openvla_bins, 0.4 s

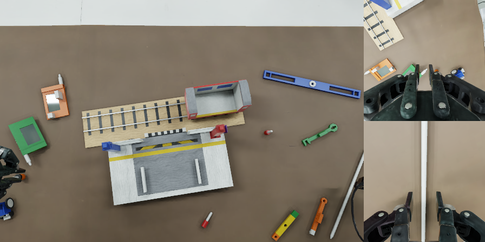R 578 213 795, 0 14 99, 90 44 -6, 34. L -394 129 597, -1 15 99, -31 94 -15, 20. Camera 873, 1 -15 -99

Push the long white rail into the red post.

128 128 128 128 127 128 98 128 128 128 128 128 128 59
